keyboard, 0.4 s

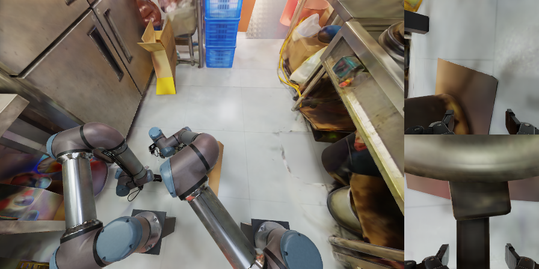R -313 1040 419, -3 100 0, -15 -1 -99, 76. L -338 1115 223, 79 61 -1, -61 79 0, 70. Camera 1217, -3 88 48, 100 3 0

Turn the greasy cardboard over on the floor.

R> a1 r33 L> x1
